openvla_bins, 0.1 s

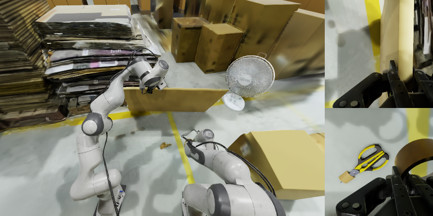R 269 307 1067, -3 44 90, -100 -2 -2, 9. L -118 -146 1018, -37 30 88, -1 -95 32, 19. Camera 1152, 3 -67 -75

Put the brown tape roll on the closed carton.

139 121 116 127 132 133 0 128 128 128 128 128 128 0
